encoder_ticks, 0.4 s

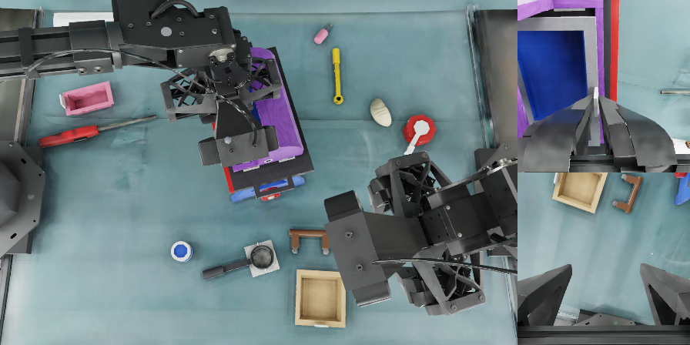R joints 17 -11 9 0 83 -1, -97 -148 268, -4 17 -99, 96 29 1, 60. L joints 13 15 -5 -1 81 88, 100 53 165, -1 5 -100, -27 96 5, 3. Camera -155 2 783, 26 0 -97, 1 -100 0
2243,1920,2149,2053,2988,2036,60,2195,2222,1990,2039,2971,3045,3

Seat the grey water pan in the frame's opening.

2243,1920,2149,2053,2988,2036,60,2191,2217,2007,2042,2952,3042,0
